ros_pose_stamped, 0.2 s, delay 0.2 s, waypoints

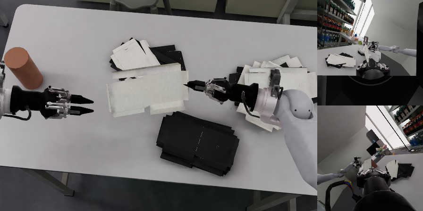R 572 -70 195, 8 100 -4, 76 -9 -64, 0. L 465 172 213, 13 -95 -28, -84 -26 48, 35. Camera 141 -54 1117, 36 5 -93, 14 -99 0
right_pose: {position: {x: 0.5719, y: -0.0700, z: 0.1951}, orientation: {x: -0.665, y: -0.277, z: -0.317, w: 0.616}}
right_gripper: {position: 0.0005}
left_pose: {position: {x: 0.4650, y: 0.1722, z: 0.2131}, orientation: {x: 0.720, y: -0.349, z: 0.334, w: 0.499}}
left_gripper: {position: 0.0354}

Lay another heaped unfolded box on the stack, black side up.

right_pose: {position: {x: 0.5613, y: -0.0739, z: 0.2051}, orientation: {x: -0.639, y: -0.318, z: -0.330, w: 0.618}}
right_gripper: {position: 0.0000}
left_pose: {position: {x: 0.4647, y: 0.1718, z: 0.2120}, orientation: {x: 0.722, y: -0.348, z: 0.329, w: 0.499}}
left_gripper: {position: 0.0362}
